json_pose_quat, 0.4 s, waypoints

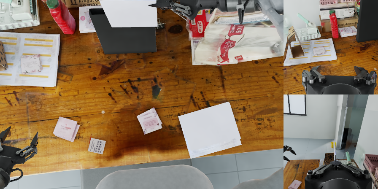R 542 -92 482, 16 93 -33, 99 -13 11, 1. L 297 330 202, 78 -23 -58, -28 -96 -1, 89. Camera 98 -23 1314, 24 -2 -97, -10 -100 0
{"right": {"position": [0.542, -0.092, 0.482], "rotation": [0.347, -0.593, -0.561, -0.462], "gripper": 0.001}, "left": {"position": [0.297, 0.330, 0.202], "rotation": [0.062, 0.879, -0.129, 0.454], "gripper": 0.089}}

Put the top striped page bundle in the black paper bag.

{"right": {"position": [0.600, -0.079, 0.493], "rotation": [0.396, -0.583, -0.553, -0.445], "gripper": 0.000}}
